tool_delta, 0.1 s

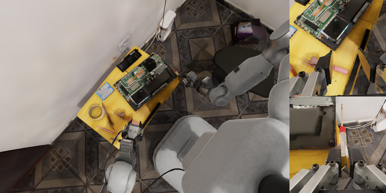R 229 950 319, -50 64 59, 76 0 65, 11. L -41 766 16, 11 79 60, 98 0 -19, 38. Camera 965, 0 98 18, 100 0 0

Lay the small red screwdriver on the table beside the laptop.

R500490500500500500489 L500500500500500500501
